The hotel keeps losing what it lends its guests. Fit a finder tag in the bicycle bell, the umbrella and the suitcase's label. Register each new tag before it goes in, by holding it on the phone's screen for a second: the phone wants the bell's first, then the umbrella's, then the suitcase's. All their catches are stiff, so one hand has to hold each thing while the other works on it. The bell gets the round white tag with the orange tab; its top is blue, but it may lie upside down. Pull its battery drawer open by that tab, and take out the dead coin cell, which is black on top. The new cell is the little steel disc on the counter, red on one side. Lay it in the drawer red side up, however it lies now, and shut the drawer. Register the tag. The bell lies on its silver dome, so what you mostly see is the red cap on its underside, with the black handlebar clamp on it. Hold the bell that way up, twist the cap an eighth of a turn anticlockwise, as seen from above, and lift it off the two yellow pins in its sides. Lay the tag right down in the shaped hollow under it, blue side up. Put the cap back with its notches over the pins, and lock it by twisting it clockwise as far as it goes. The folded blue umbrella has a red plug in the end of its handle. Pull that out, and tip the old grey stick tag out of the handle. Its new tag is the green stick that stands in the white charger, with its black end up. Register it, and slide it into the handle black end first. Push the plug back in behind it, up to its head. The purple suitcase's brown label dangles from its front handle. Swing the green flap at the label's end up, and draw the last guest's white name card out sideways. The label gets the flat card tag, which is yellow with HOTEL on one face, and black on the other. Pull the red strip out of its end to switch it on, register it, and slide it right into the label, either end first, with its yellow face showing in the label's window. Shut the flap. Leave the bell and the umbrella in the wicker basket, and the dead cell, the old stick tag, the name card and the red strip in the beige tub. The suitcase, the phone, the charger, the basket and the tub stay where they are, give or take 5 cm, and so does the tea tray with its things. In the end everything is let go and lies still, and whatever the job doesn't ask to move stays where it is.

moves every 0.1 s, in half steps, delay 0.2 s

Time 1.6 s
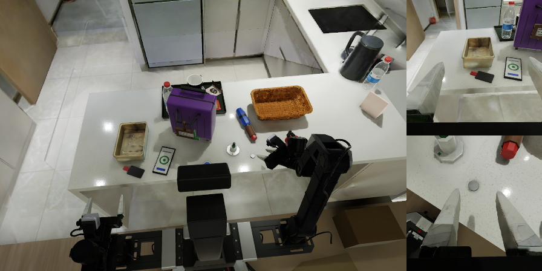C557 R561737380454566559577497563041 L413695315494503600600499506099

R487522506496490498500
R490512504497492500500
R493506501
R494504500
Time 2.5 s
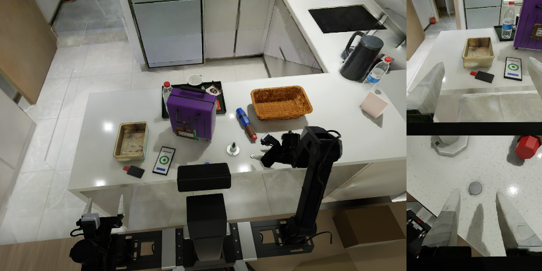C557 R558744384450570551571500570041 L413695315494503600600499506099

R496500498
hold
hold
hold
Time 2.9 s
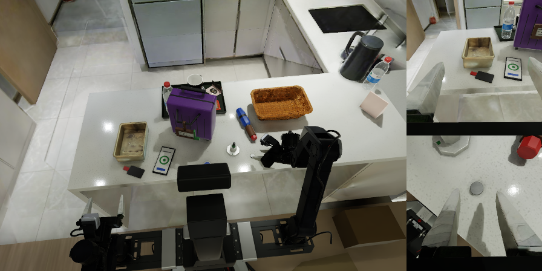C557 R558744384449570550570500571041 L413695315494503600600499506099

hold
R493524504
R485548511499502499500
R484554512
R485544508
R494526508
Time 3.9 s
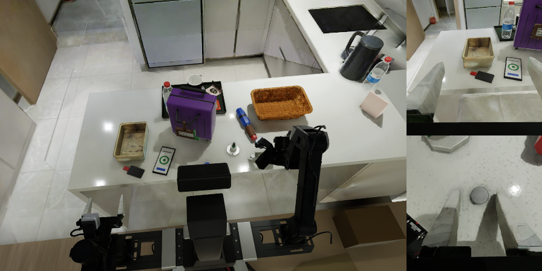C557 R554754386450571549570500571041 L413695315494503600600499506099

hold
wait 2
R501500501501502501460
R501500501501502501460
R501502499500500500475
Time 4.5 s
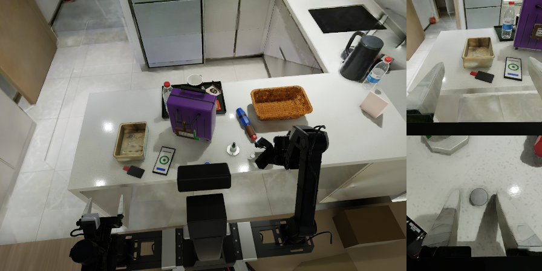C557 R554754387450571550570500571033 L413695315494503600600499506099

R500502497500500500481
R500502497500500500481
R500502497500500500481
hold
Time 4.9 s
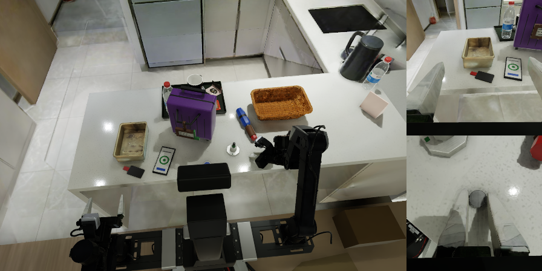C557 R554754387450570551571499571021 L413695315494503600600499506099

hold
hold
hold
R499476499501498499490 L498474515496500498460
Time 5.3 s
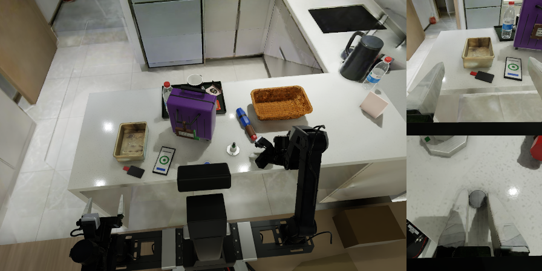C557 R554754387450570551571499571021 L413695315494503600600499506099

R496450498503496497490 L497446532492500500460
R473440497518476490490 L494444573477500499460
R449446497533458483490 L491454606468500497475
R421460488543440479490 L487496625459500497488
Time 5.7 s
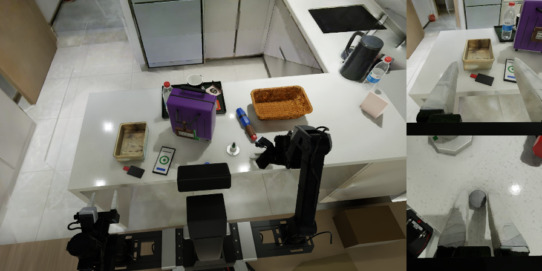C557 R554750385449571549568498573021 L412689320494507600600499506059

R409468483551430473490 L492522631460502498500
R396472481555428474490 L509548600458502487500
R390474483559428476490 L533558570456506478500
R388480480561428478490 L572568553445514463500
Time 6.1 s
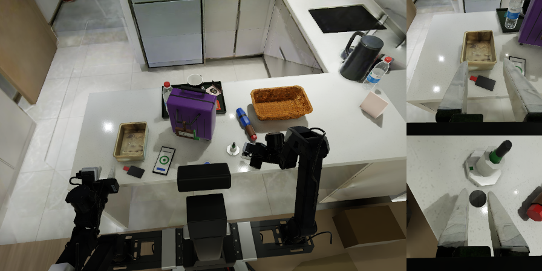C557 R539743383440565547528462588021 L411688342495532595600497506041

R386486479561430478490 L596582553433516450500
R382488483563430480490 L608592553425518447500
R378488484566430483490 L603592555423518448500
R376494483567432488490 L602592556426516448500
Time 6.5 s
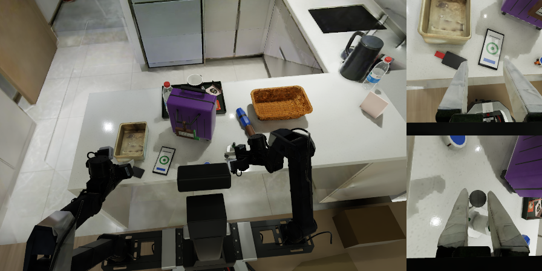C557 R518740378429558540476427564021 L425702353517565574595469506041

R374496480570434491490 L602594556426514448500
R375502478570436494490 L602594553425514447500
R377504477570436496490 L601594555425514447500
R398504482558450499490 L585584550436512456500
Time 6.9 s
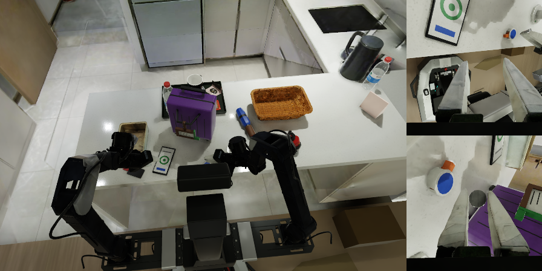C557 R495740375419550529449414504021 L446720362554579531577440520041

R417502486547462501490 L573574545445512463500
R444500492531474502490 L549550531463508474500
R461496495518484502490 L533530524479504486500
R477494499513490502490 L518514511488502492500
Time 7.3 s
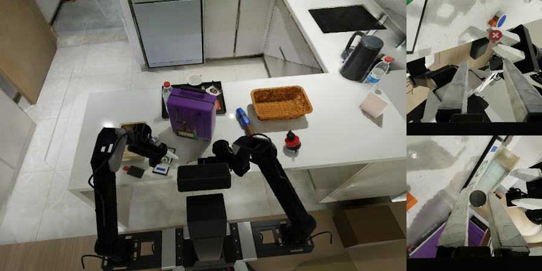C557 R477743371412544518453424456021 L463735370577563494559432543041

R485494498508494503490 L514506509495502494500
R490494498 L507504505
R493494498 L503504500
R494492500
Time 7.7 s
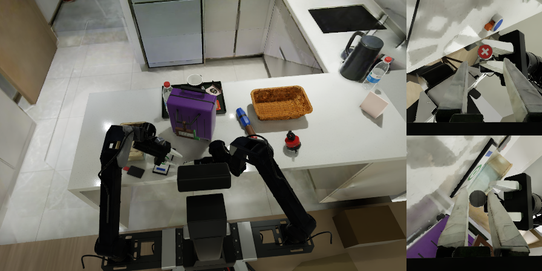C557 R474743370411542516456427448021 L466737373581558488556432547041

R494492503
R496492501
R496492501
R497496500
hold
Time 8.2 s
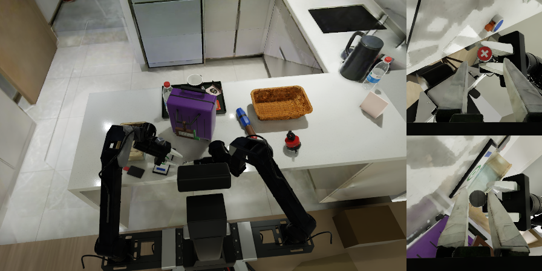C557 R473743370411542516456427447021 L466737373581558488556432548041

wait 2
L519512497
L536526495501502501500
L540530491
L532526490
L516516494
L509510498
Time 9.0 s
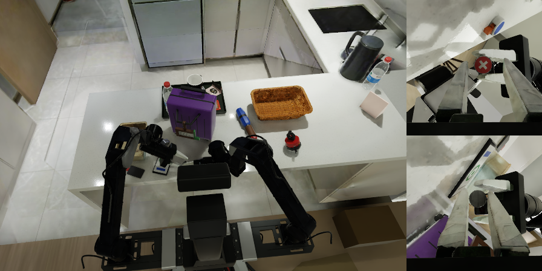C557 R473743370411542516457427447021 L473741372581557487556432547041

L501506499
L500504500
L499504499
L499504499
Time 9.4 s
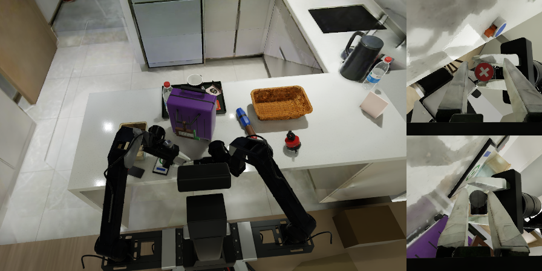C557 R473743370411542516457427447021 L474742372581557487556431547041

hold
hold
L499502499500500500460
L500500500500500500460
L500500500500500500475
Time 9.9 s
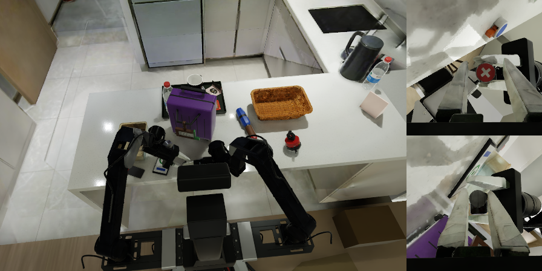C557 R473743370411542516457427447021 L474743372581557487556432547033

L500500500500500500479
L500500500500500500479
L499500501500500500479
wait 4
R500500500500500500538
R500500500500500500538
R500500500500500500530
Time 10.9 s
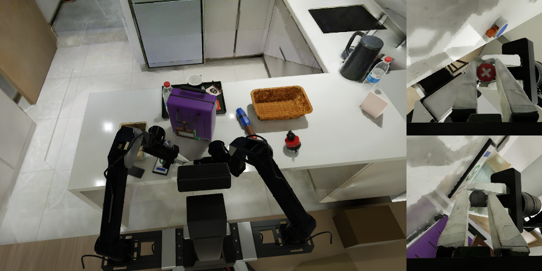C557 R473743370411542516457427447024 L474743371581557487556432547022

R500500500500500500511
hold
hold
hold
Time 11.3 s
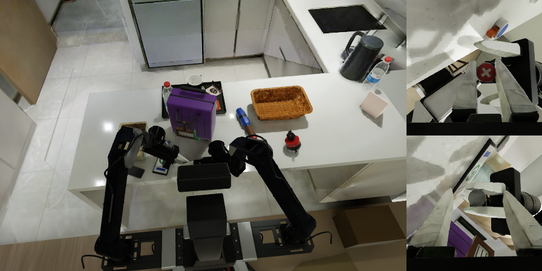C557 R473743370411542516457427447058 L474743371581557487556432547022

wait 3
R526486498 L490492498507504502490
R553474496 L478486496514508501490
R559474509475510496500 L485492484535522503490
R553482520448520490500 L494502470554536505490
R543488526426526486500 L503508465566548508490
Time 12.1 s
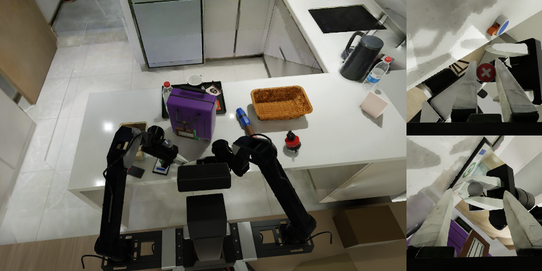C557 R477739369410542514457426448058 L472742371579559488559428536022

R538486533414530486500 L505512466570552509490
R542494535410534484500 L502512485575554508490
R547502531410538484500 L500512494575554508490
R550508525412540483500 L497514511575552508490
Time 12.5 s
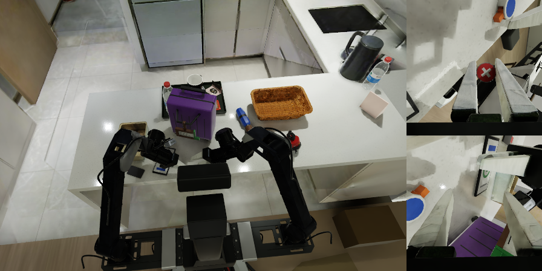C557 R486738372417555503445416502058 L472744367573568493565428476022

R551514518410540481500 L498516521575552508490
R552518515410542481500 L494516541573550509490
R552522512412542483500 L490514555572548508490
R545524508427536485500 L492518551556536506490
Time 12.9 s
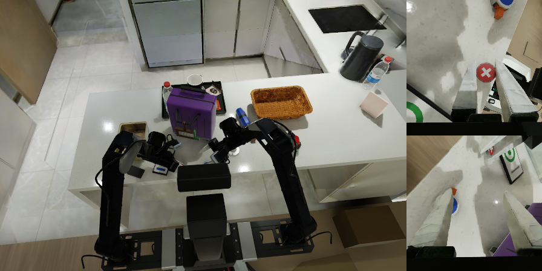C557 R495739375422561486447446565058 L471747371568573506547463420022

R539524508440530487500 L489524545541526503490
R525516504459520491500 L495528521520514504490
R518512505475514493500 L495532507
R511506503486508496500 L499524499
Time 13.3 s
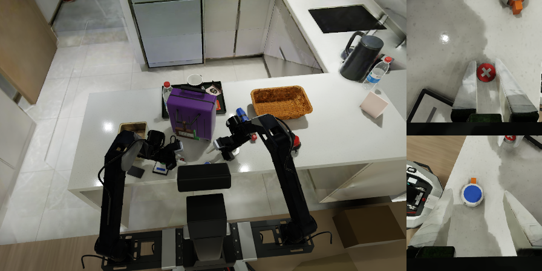C557 R502743376423559475462489592058 L470750379568571516524498403022

R508504503490506498500 L499518496
R506502503494504500500 L499510496
R506504500 L497506497
R506502500 L497504497
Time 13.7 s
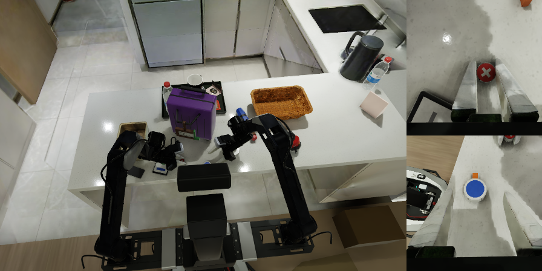C557 R503744376423558473466498594058 L470753380568571516523500403022

R506502503 L497504497
R504502502 L497504497
L499504499
hold
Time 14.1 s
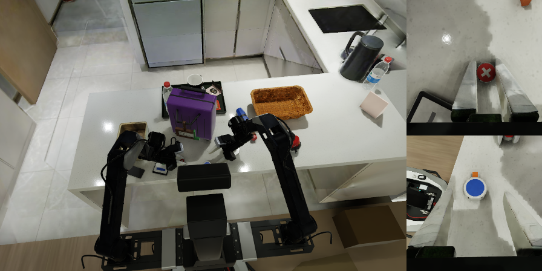C557 R504744376423557473467499594058 L470753380568571516523500403022

hold
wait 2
R488522489 L500500500500500500519
R474544480 L500500500500500500519
R474548475 L499500499500500500515
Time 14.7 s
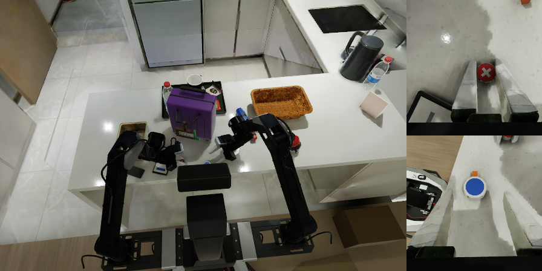C557 R504744377422557474467499595058 L470754380568571516523499403023

R476540476
R484524488
R489514494
R495506494
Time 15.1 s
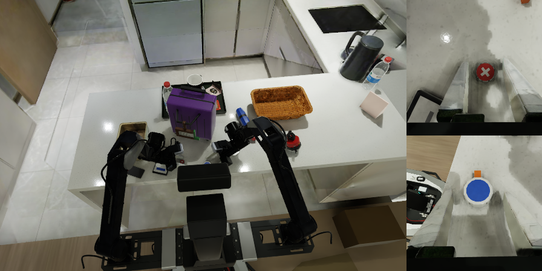C557 R500752374422557473468500595058 L470754379568571516523499403039

R496502496
R497502494
R496502496
R496502496
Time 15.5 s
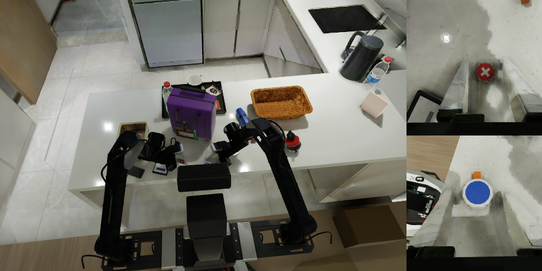C557 R499753373422557474468500595058 L470754379568571516523499403039

R497502497
hold
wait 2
R500500500500500497460
R500500500500500497460
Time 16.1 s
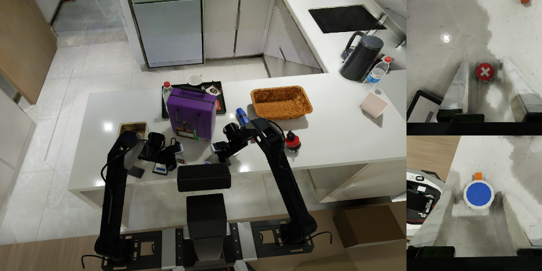C557 R499753373422557473467500594058 L470754379568571516523499403039

R500498500500498500460
R500500500500500500466
R499498501500500500466
R500498500500500500466
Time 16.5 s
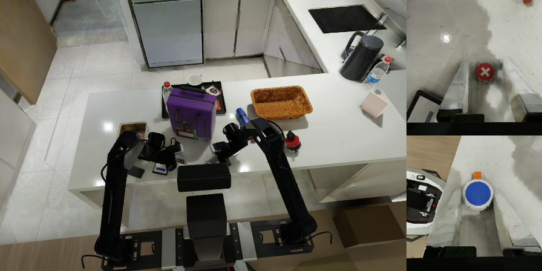C557 R499753373423558473467500594035 L470754379568571516523499403039

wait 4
R499478501 L493472498501500499489
R498454504 L483446496500500497489
R490450509 L498442491502498496494
R481460512506502503490 L516452485503496494500
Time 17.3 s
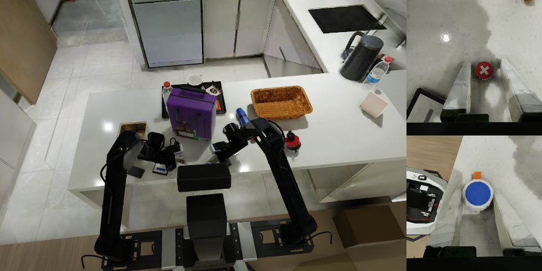C557 R499752372424558472467502594035 L469752379568572516524499403032

R468482510 L546470467503496492500
R461498511501504501490 L564480458503494489500
R464502511 L556488463503498492500
R475502509 L538492474503500494500
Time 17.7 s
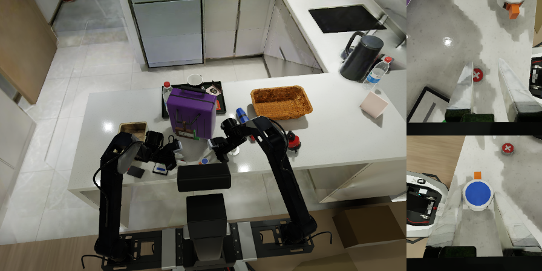C557 R495745374422558474469500595035 L473744376571567520529499404029

R485500508501502499490 L519494488
R490498507 L512496492
R493498504 L509496495
R497498503 L507496496
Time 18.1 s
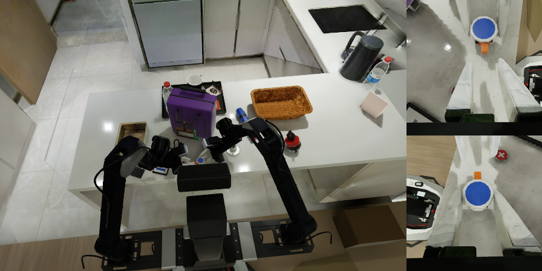C557 R491746375422558475470501595035 L479743372573565522530499405029

L504498499
L504498499
L504498499
hold
hold
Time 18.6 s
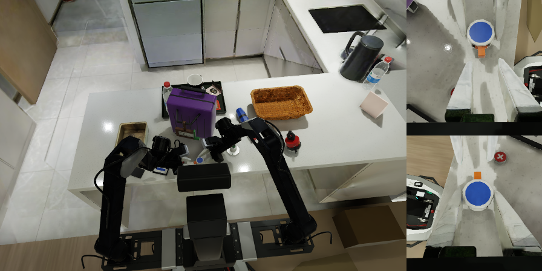C557 R490746375422558475470500595035 L480743371573565522530499404029

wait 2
L514508509499498499500
L526516517
L528518516
L519520509
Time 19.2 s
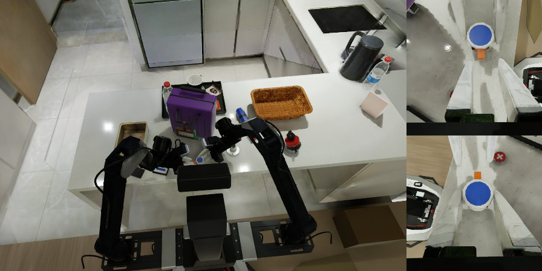C557 R490746376422558476470500595035 L481742372573564523531499405029

L511512506
L507508505
L506506503
L503506503
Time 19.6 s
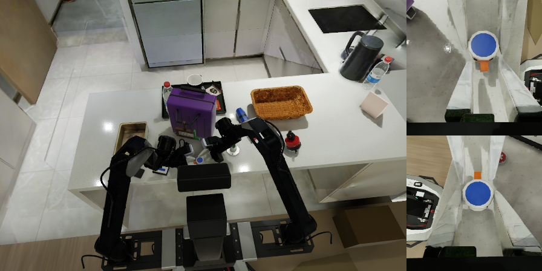C557 R490746376422558476470500595035 L484745374573564522530499405029

L501504501
hold
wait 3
L500502503500500500471
L499500501500500500471
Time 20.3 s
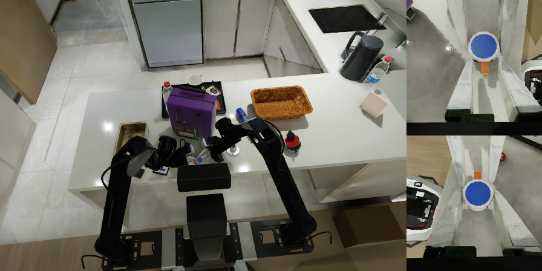C557 R490746376422558476470500595035 L485745374573564522530499405029

L500500500500500500486
L500500500500500500493
L499500499500500500493
L499500499500500500493
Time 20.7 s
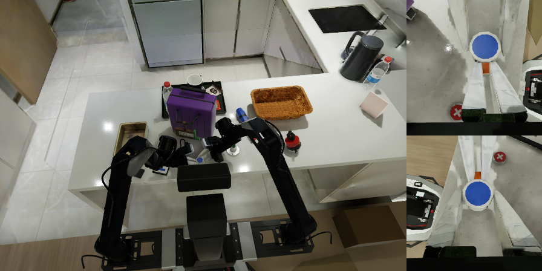C557 R490746376422558476470500595035 L485745374573564523530499405008

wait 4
L481498493
L461498490
L451502485
L453502486
L464502490
L475502493
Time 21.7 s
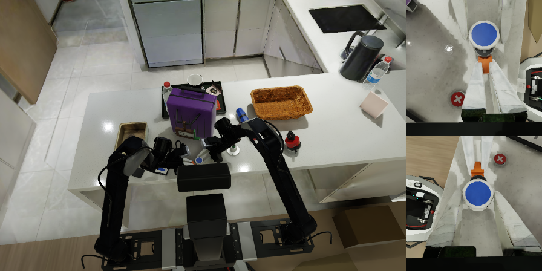C557 R489745375422558475470500595036 L480745373574564523530500405008

L485502495
L490502498
L492502500
L492502500
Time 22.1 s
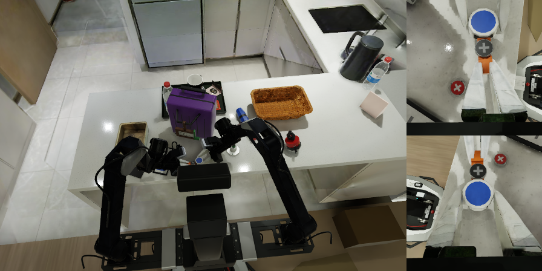C557 R489745375422558475470500595035 L477745371574564523530500405008

L492502500
L492502500
L493502498
L494502500
L496502498
L496504498
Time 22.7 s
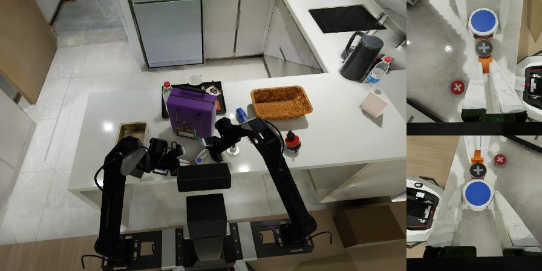C557 R489745375422557475470500595035 L476745371574563523530499404008

L496504498
L496504498
L496504498
L496504498
L496504498
L496504498
L496504498499498501533
L496504498499498501533
L501500499500500500523
R490496492 L513494502503502497505
R492496494 L510496502
R493498493 L508498500
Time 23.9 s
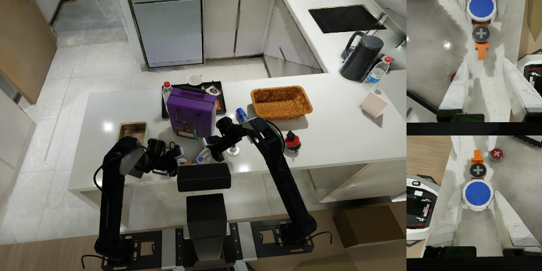C557 R491746377422559477471499596035 L474746371573565523532498405040

R495498494 L506498500
R496498498
hold
hold
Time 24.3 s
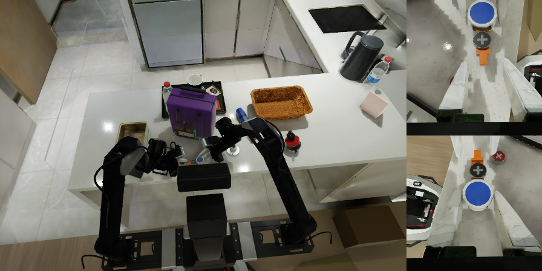C557 R490746376422558476470500595035 L475746371573564523531498405040

hold
L521504508500502506500
L540508515500502508500
L546502515500504506500
L535504509
L519502507
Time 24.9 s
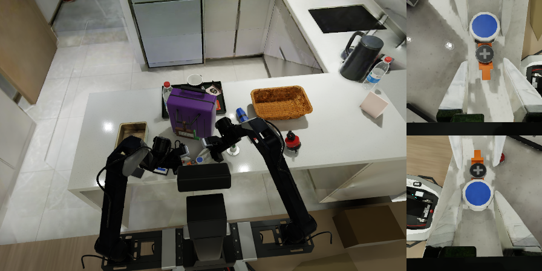C557 R490745376422558476470499595035 L480745373572566523530500405040

L511502506
L504504502
L501504501
hold
